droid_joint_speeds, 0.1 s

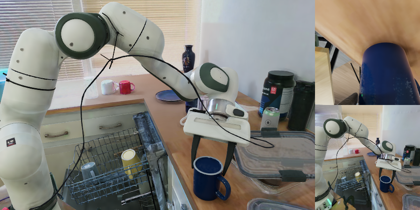R joints -26 23 -17 -101 -29 90 2, 283 -442 79, -75 -9 -66, 13 -99 -1, 82. Camera -222 -585 494, 79 49 -38, 52 -86 -3

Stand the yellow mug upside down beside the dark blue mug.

[0.08, 0.17, 0.04, 0.41, 0.10, -0.26, -0.03, 0.00]
